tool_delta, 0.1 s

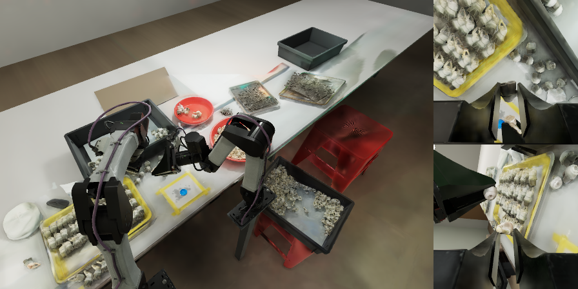R -235 719 480, -98 16 -10, 11 92 38, 18. L -320 691 475, -56 82 10, 4 -9 100, 23. Camera 837, 0 76 65, 100 0 0

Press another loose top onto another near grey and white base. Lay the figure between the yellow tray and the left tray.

R518467512514506490482 L510497489501507497477
